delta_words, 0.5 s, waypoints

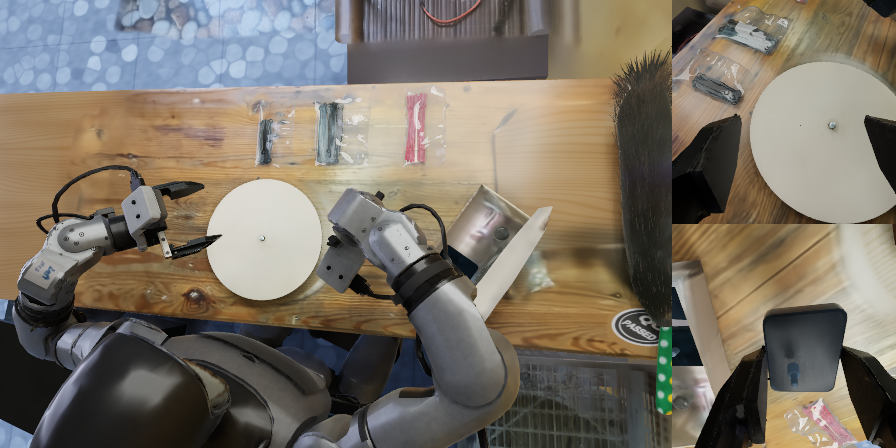R -60 630 64, 0 100 -1, -81 1 59, 46. L -311 583 101, 75 58 32, 39 -1 -92, 79. Camera 708, -18 97 13, 98 19 0

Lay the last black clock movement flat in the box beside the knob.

R right 56 up 18 near 6 cw 36 close 16 L right 0 tipaway 0 open 1
